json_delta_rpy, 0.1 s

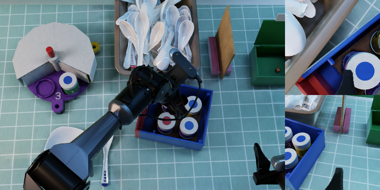R 226 -254 191, 87 16 -48, 18 -98 1, 69. L 379 -39 109, 22 -28 -93, -79 -62 0, 52. Camera 53 40 1034, 33 0 -94, -1 -100 0

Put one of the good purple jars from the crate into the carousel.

{"right": {"grip": 0.71}, "left": {"position": {"x": 1.1, "y": -0.2, "z": -10.0}, "rotation": {"roll": -0.1, "pitch": -0.1, "yaw": 0.0}, "grip": 0.51}}
